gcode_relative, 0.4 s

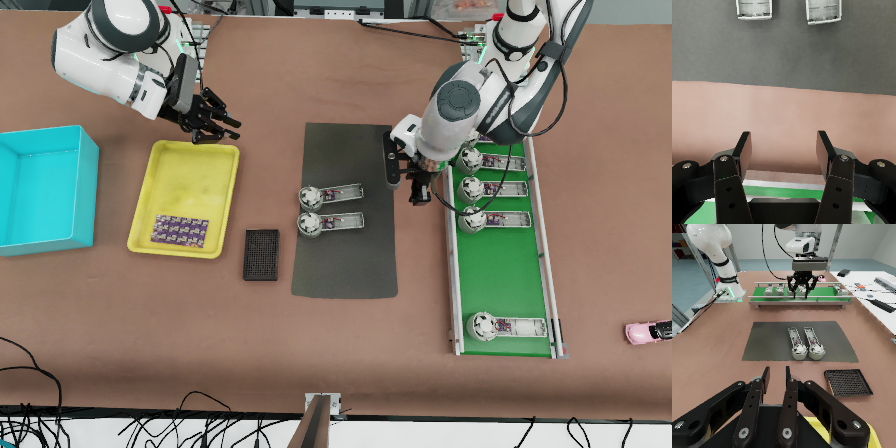R 387 -214 238, 1 75 -66, 100 -2 0, 29. L 486 208 149, -1 -3 -100, -100 -7 1, 58. Camera 885 23 1039, -32 0 -95, -2 100 1

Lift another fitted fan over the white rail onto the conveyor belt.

T1 G91 G1 X0.0 Y0.0 Z0.0 A0.0 B0.0 C0.0 S29.2
T2 G91 G1 X-20.8 Y-102.9 Z-17.5 A0.0 B-0.2 C3.1 S58.2
